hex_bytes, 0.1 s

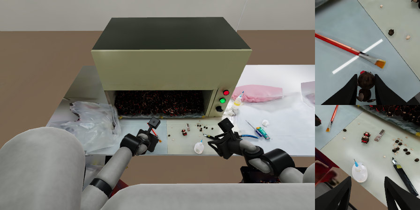R 240 594 355, -48 64 60, 80 3 60, 44. L -25 683 416, 35 78 52, 82 1 -57, 23. Base. Camera 717, 0 72 69, 100 1 0

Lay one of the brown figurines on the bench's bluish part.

8008008008008008008457FF8127E97FC7F67FDCF6800800800
